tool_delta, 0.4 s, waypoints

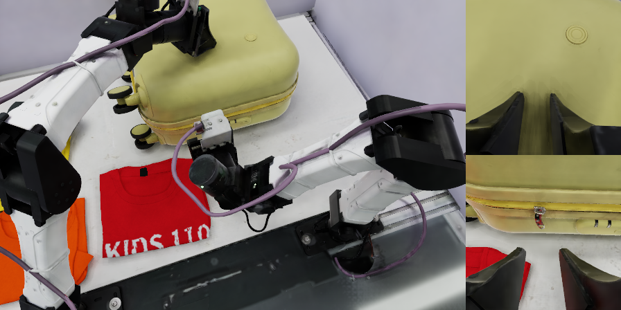R -62 601 374, -32 21 92, 94 -1 33, 35. L -59 465 570, 68 38 63, 68 0 -73, 31. Camera 719, -1 87 49, 100 1 0

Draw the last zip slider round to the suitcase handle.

R500500500500500500499 L494500498501497499499
